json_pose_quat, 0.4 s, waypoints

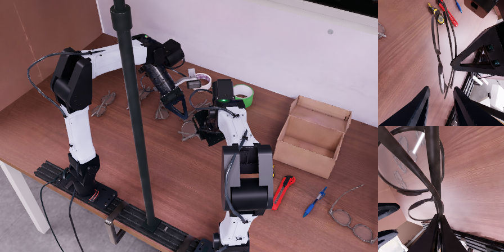R 261 -8 189, 21 56 -80, -36 -71 -60, 5. L 280 56 216, -9 -66 -74, -69 -50 53, 31. Camera -430 -374 1021, 60 35 -72, 50 -87 0
{"right": {"position": [0.261, -0.008, 0.189], "rotation": [0.314, -0.925, 0.211, -0.044], "gripper": 0.005}, "left": {"position": [0.280, 0.056, 0.216], "rotation": [0.346, 0.861, -0.361, 0.094], "gripper": 0.031}}

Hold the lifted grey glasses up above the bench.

{"right": {"rotation": [0.314, -0.924, 0.212, -0.043], "gripper": 0.000}, "left": {"position": [0.262, 0.038, 0.195], "rotation": [0.375, 0.870, -0.315, 0.059], "gripper": 0.030}}
